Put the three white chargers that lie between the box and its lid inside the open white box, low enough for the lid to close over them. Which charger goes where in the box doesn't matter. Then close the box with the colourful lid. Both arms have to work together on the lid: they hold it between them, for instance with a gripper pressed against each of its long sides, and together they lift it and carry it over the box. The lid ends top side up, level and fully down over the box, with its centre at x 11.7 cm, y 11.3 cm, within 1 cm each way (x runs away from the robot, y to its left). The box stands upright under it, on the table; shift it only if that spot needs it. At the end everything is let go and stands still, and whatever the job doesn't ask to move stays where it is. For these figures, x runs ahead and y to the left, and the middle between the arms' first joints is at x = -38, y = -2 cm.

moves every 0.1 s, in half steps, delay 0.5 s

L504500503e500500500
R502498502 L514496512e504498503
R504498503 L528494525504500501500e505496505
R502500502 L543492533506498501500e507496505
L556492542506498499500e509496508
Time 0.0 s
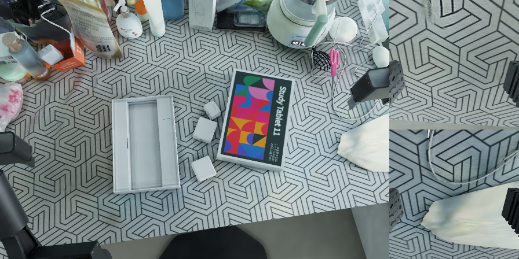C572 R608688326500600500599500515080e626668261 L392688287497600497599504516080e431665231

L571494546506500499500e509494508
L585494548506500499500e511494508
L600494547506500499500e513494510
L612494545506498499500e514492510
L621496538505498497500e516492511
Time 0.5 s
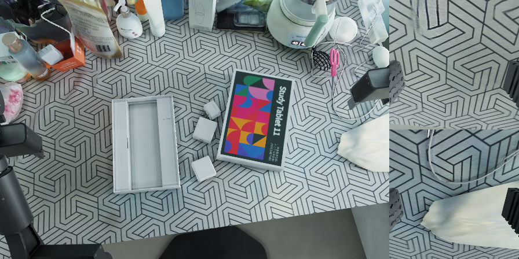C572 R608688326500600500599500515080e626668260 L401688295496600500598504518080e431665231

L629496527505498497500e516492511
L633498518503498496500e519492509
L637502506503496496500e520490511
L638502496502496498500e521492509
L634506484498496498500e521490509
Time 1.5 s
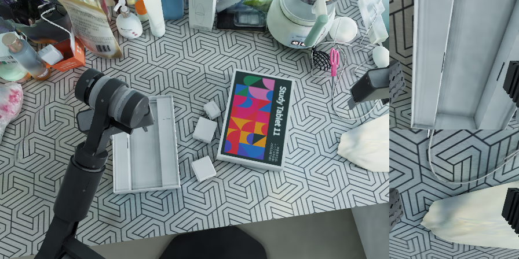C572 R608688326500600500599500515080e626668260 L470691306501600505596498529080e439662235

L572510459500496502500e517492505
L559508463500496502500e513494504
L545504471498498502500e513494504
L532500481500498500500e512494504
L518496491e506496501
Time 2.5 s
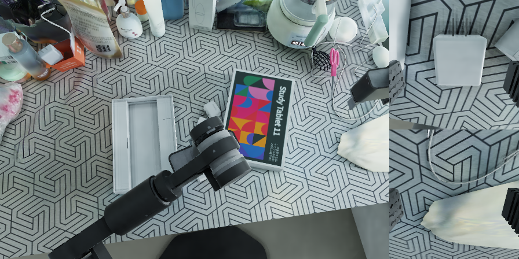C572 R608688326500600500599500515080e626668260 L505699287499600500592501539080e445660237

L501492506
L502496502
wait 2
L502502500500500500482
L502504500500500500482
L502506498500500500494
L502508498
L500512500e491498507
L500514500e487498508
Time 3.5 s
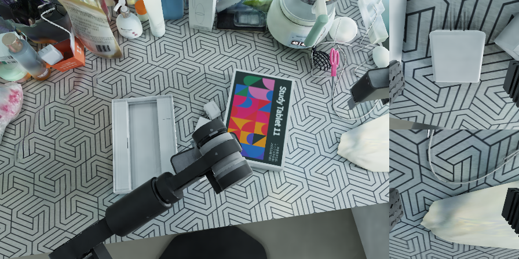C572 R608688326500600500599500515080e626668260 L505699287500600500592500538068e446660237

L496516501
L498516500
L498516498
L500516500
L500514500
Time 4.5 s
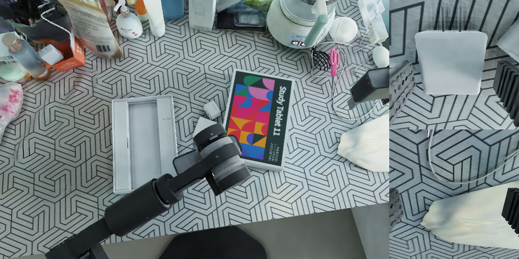C572 R608688326500600500599500515080e626668260 L506704287500600501592499539063e443661236

L498510500
L498510500
L500510500
L500508500
L500504500500500502460
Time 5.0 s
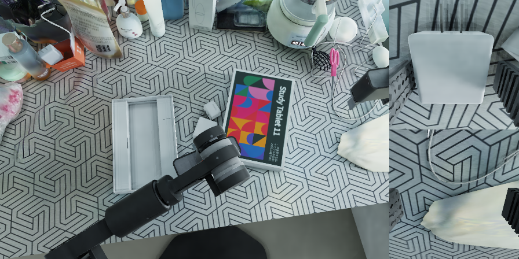C572 R608688326500600500599500515080e626668260 L506707287500600501592499539063e443661236

L500502500500500500460
L500500500500500500460
L500500500500500500460
L500500500500500500460
L500488500
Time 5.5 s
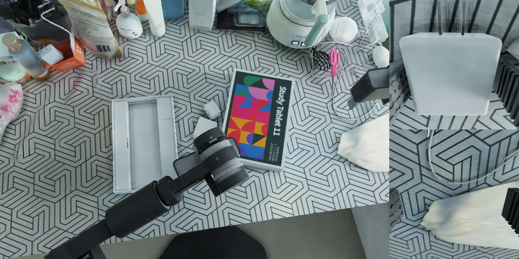C572 R608688326500600500599500515080e626668260 L506709287500600500592500539049e443662236

L500476500
L500458500
L502444500
L502440502
L502440502
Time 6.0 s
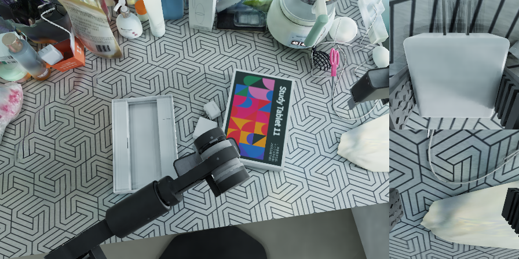C572 R608688326500600500599500515080e626668260 L506708286499600500592501539049e443661236

L504466503
L504492503
hold
hold
hold
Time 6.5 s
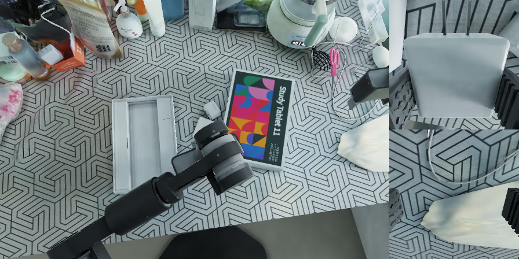C572 R608688326500600500599500515080e626668260 L505696286499600500592501538049e445659238

L477504502498506500490e480506501
L422514503498518500490e432520497
L360522503500528500490e376530492
L328518498500534500490e346528485
L335510495502530502490e357516483
L387504496502518502490e403506486
L452502498502506502490e459502493
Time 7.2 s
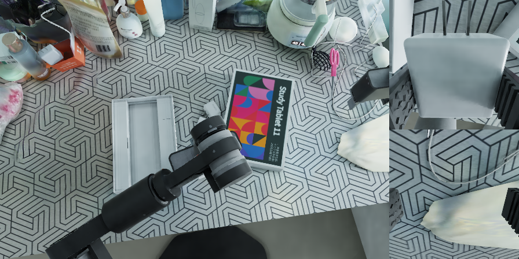C572 R608688326500600500599500515080e626668260 L500695286500600499595500532049e438659238

L488500500
hold
hold
hold
L500506500
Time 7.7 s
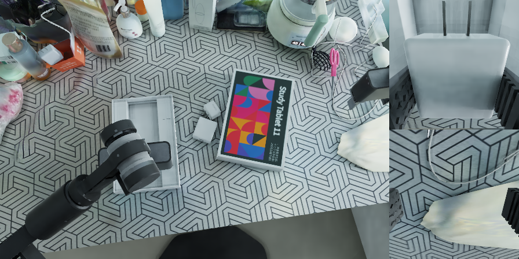C572 R608688326500600500599500515080e626668260 L468697286500600500600500510049e413663236

L500512500
L498518498
L498520498e518518479
L500522498e524520476
L507522497
L500522498
L498522500
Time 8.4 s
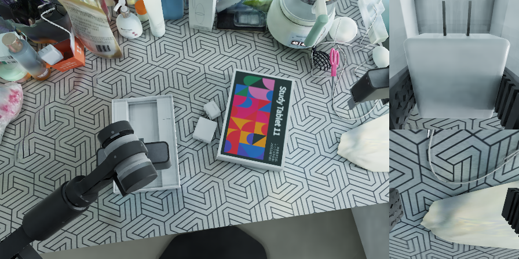C572 R608688326500600500599500515080e626668260 L468698286500600501600500510049e412664235

L500522498e513512484
L498520498e515514480
L503516496
L500514498
L500510500
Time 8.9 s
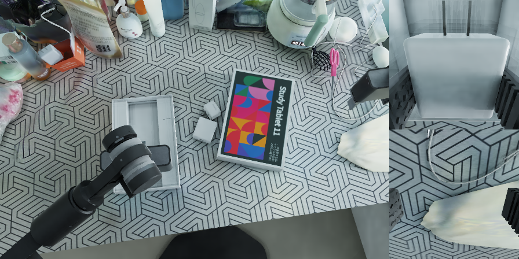C572 R608688326500600500599500515080e626668260 L468705286500600501600500509049e414667230

L500506500
L500504498500500500514e511506494
L500502498500500500506e511506494
hold
hold
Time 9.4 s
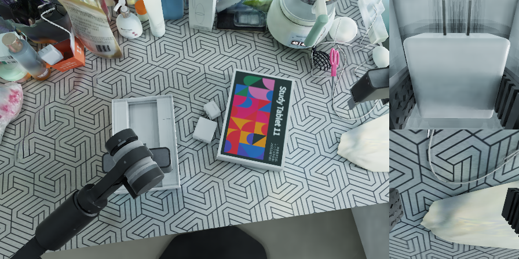C572 R608688326500600500599500515080e626668260 L468708286500600500600500509049e416669228

hold
hold
hold
L500488500
L500476500
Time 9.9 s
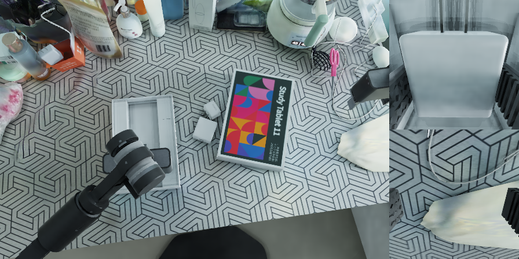C572 R608688326500600500599500515080e626668260 L468709286500600501600500509056e417670227

L500460502
L502448502
L504452503500500500505
L502462502500500500505
L501480504
L502494502
hold
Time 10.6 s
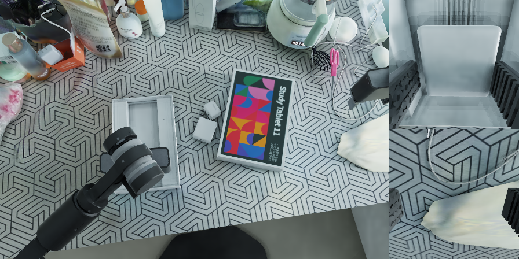C572 R608688326500600500599500515080e626668260 L468701285499600499600501509057e418669229

hold
hold
L507502505500502500500e503496505
L529504521500510498500e513486518
L554504539500518498500e528472537
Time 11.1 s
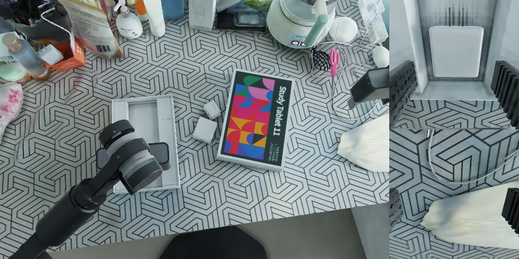C572 R608688326500600500599500515080e626668260 L468697286499600500600501509060e421666233

L576504553498522500500e542458553
L589504561498526500500e550444563
L593498566500530500500e556436564
L591496566502530500500e559430562
L583496562502526500500e558426556
L570492556502522502500e555428548
L555490548504518503500e548434538
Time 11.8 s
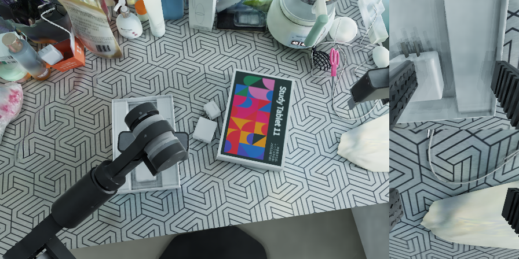C572 R608688326500600500599500515080e626668260 L486699298501600498599499489060e429657243

L539490537504514503500e534450528
L521492522502508502500e522468516
L509494508e509488506
hold
hold
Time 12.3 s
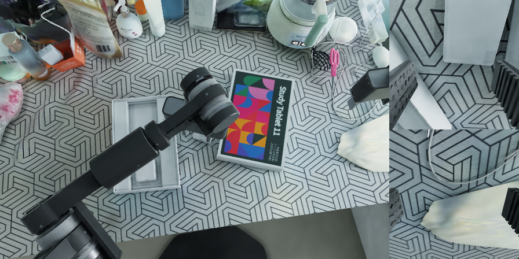C572 R608688326500600500599500515080e626668260 L504699311501600499595499469060e440643254

hold
hold
L501508504
L503516509
L501514504
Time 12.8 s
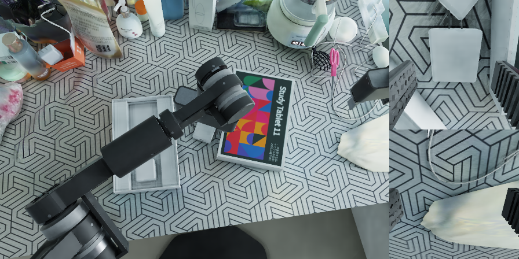C572 R608688326500600500599500515080e626668260 L506698314500600500594500465060e444637257

L500512500
L500512500
L498512500
L500512500
L500514500e508512489
L500512498e508512489
L503512496
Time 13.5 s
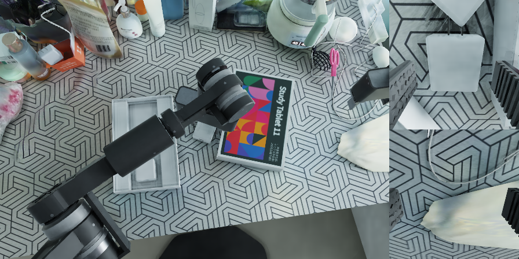C572 R608688326500600500599500515080e626668260 L507701316500600500594500465060e445637257

L500510500
L500510498
L500510498
L500510500
L500510500
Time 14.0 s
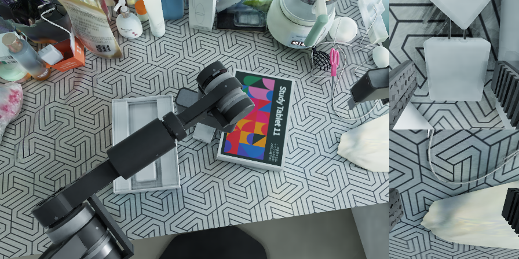C572 R608688326500600500599500515080e626668260 L507704316499600501594501465060e446638256

L500510500
L500510500
L500510498
L498510498
L498508500
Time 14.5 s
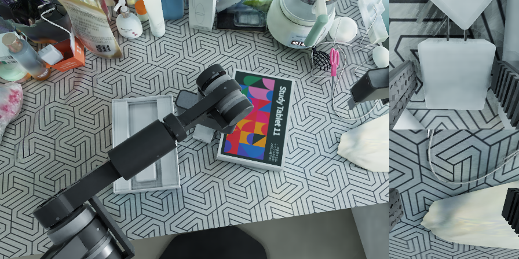C572 R608688326500600500599500515080e626668260 L507707316500600500594500465060e446639255

L500506500500502500460
L500502500500502500460
L500500500500500500460
L500500500500500500460
L500500500500500500460
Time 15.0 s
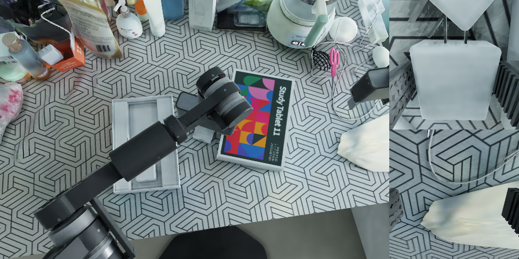C572 R608688326500600500599500515080e626668260 L507709315500600500594500465060e447639255

L500488500
L500476500
L500460500
L500446500
L501440504
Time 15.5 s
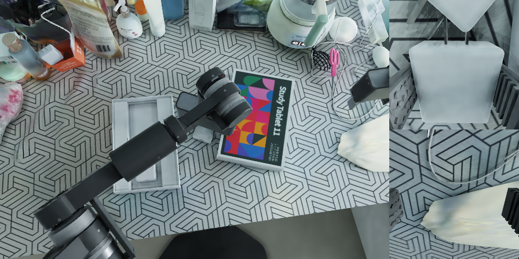C572 R608688326500600500599500515080e626668260 L507709315500600500593500464051e447639255

L501440504
L502464502
L502490502
hold
hold
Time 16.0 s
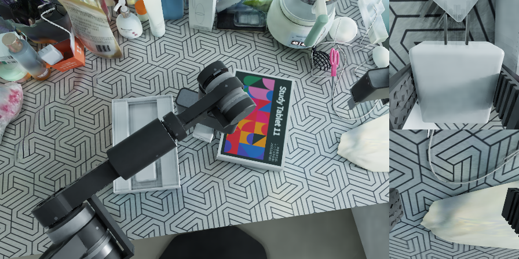C572 R608688326500600500599500515080e626668260 L507698315499600500593501464051e446637256

L484502499498494500490e486510498
L440510494498478498490e449534490
L387518485498462498490e404560478
L348520475498454500490e378572464
L335518469500452502490e374568455
L354510466502460502490e390554454
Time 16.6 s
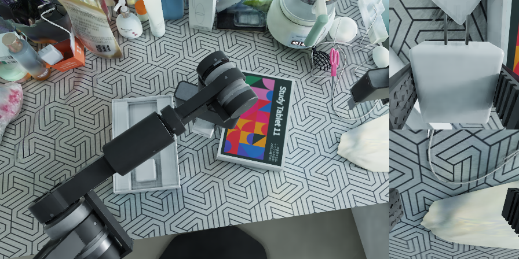C572 R608688326500600500599500515080e626668260 L504694315500600500595500468051e439640255

L403506476502476502490e426532468
L461504490500490500490e470512487
L492502497
hold
hold
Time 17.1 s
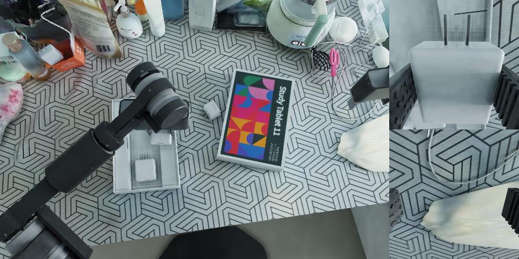C572 R608688326500600500599500515080e626668260 L469696308500600500600500506051e420650250

hold
L500506500
L500512500
L500518500
L500520500
L498522498
L498522498
L500522498
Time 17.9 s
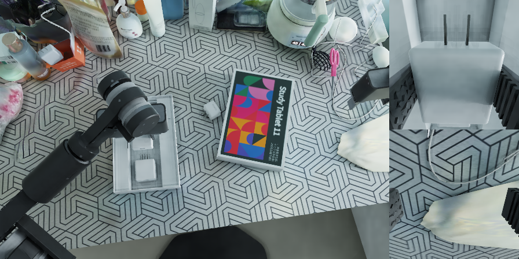C572 R608688326500600500599500515080e626668260 L467697307500600500600500509051e414654246

L500522500
L498520500
L498520498e510512489
L500518498e512512490
L503514496
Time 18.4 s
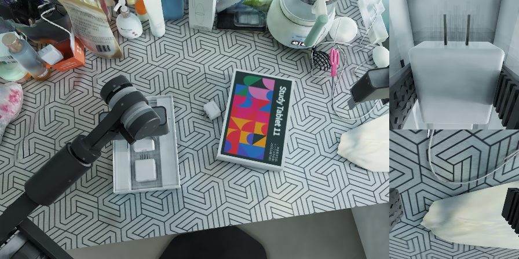C572 R608688326500600500599500515080e626668260 L467703307501600500599499510051e414656245

L500508498
L500506500
L500504500500502500514
hold
L500500500500500500496
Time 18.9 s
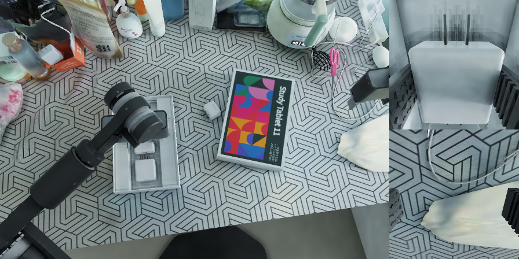C572 R608688326500600500599500515080e626668260 L466708307500600500600500510051e414657243

L500500500500500500489
hold
hold
hold
hold
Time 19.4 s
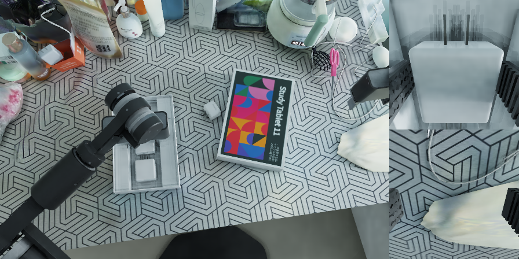C572 R608688326500600500599500515080e626668260 L466708307500600500600500509055e414657243

L500488500
L500476500
L500460502
L502448502
L501452504
L501462504
L502480502
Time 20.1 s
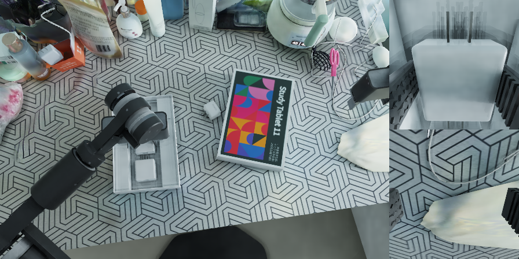C572 R608688326500600500599500515080e626668260 L466706306499600499600501509054e414657244

L502494500
hold
hold
hold
L504500503500502500500e504498503
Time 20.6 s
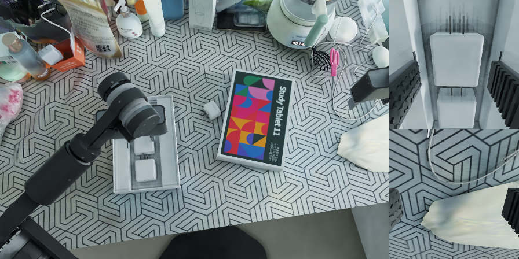C572 R608688326500600500599500515080e626668260 L466697307500600500600501509054e415655246

L519502509500512498500e511492508
L538504516500522498500e518484515
L553504523501532496500e527476523
L566502529503542494500e534472528
L574502532505546495500e540466531
L579502535505548495500e545460532
L579500535505550497500e549454532
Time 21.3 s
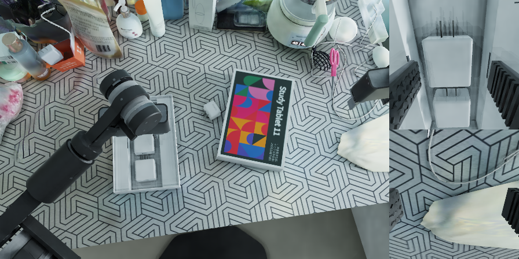C572 R608688326500600500599500515080e626668260 L470697308501600500600499500054e417652248

L579498535507552497500e549452532
L575496535509552497500e546452528
L567494533509548497500e545454524
L560494530509542497500e541456521
L550492527508536499500e536460516
